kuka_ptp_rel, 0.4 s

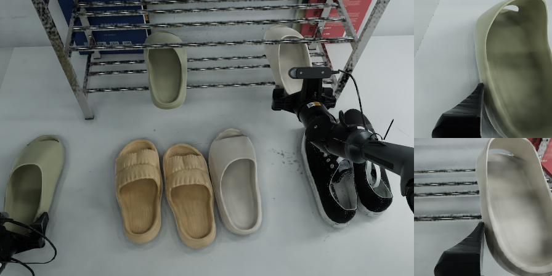R joints 22 125 -78 54 -25 -40, 559 -143 94, 89 -1 -46, -2 -100 -1, 86. L joints 64 111 -30 76 -54 -18, 287 484 27, 84 -6 -55, -6 -100 1, 88. Camera 4 101 777, 53 -2 -85, -5 -100 0

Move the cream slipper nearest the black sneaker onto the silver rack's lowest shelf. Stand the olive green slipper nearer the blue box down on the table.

R: PTP_REL {A1 0.06, A2 0.00, A3 0.04, A4 0.15, A5 -0.01, A6 -0.37}
R: GRIP(99.8)
L: PTP_REL {A1 -0.48, A2 -0.12, A3 0.24, A4 -0.84, A5 0.14, A6 0.79}
L: GRIP(99.8)
